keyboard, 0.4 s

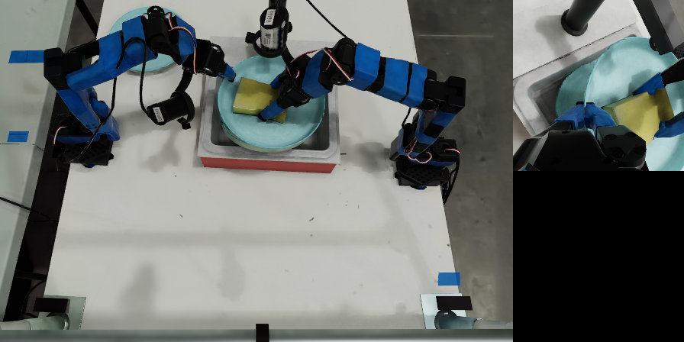R 31 516 319, -59 79 14, 24 1 97, 43. L -36 507 356, 58 81 12, 73 -44 -52, 3. Camera 669, 1 94 34, 100 -1 0

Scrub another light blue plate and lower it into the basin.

R> a4 r1 s17 x2 L> r1 w3 e1 x3
